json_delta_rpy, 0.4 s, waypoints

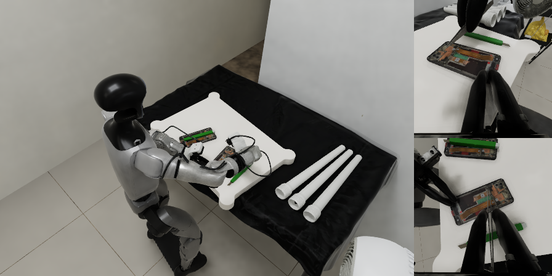R 339 -132 97, 6 62 -78, 100 -10 0, 6. L 253 -86 58, 58 -68 -45, -77 -64 -1, 0. Camera -189 -674 1015, 40 55 -73, 81 -59 0

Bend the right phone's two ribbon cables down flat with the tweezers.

{"right": {"position": {"x": 43.2, "y": -27.4, "z": -12.2}, "rotation": {"roll": 5.3, "pitch": -3.0, "yaw": -28.6}, "grip": 0.00}, "left": {"position": {"x": -2.7, "y": 0.8, "z": -4.0}, "rotation": {"roll": 0.6, "pitch": 1.3, "yaw": -0.4}}}
